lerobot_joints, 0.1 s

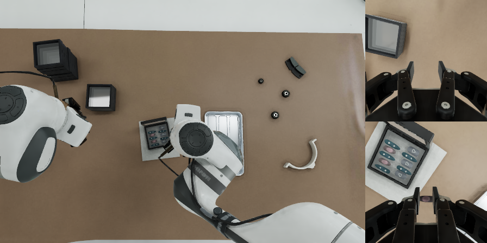R joints 9 19 30 -113 -15 139 8, 501 -2 77, 12 10 -99, 66 -75 0, 21. L joints -5 -3 -11 -125 1 126 63, 526 297 151, 3 1 -100, -97 -23 -3, 44. Camera 427 7 886, 15 -3 -99, 0 -100 3
{"right_j1.pos": 9.2, "right_j2.pos": 19.5, "right_j3.pos": 30.2, "right_j4.pos": -113.2, "right_j5.pos": -15.4, "right_j6.pos": 139.2, "right_j7.pos": 8.4, "right_grip.pos": 24, "left_j1.pos": -4.9, "left_j2.pos": -2.9, "left_j3.pos": -11.3, "left_j4.pos": -125.0, "left_j5.pos": 0.7, "left_j6.pos": 125.6, "left_j7.pos": 63.4, "left_grip.pos": 51}

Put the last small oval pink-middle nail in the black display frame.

{"right_j1.pos": 15.1, "right_j2.pos": 21.0, "right_j3.pos": 27.2, "right_j4.pos": -110.4, "right_j5.pos": -19.7, "right_j6.pos": 141.1, "right_j7.pos": 25.3, "right_grip.pos": 0, "left_j1.pos": -4.9, "left_j2.pos": -2.9, "left_j3.pos": -11.3, "left_j4.pos": -125.0, "left_j5.pos": 0.7, "left_j6.pos": 125.6, "left_j7.pos": 63.4, "left_grip.pos": 50}
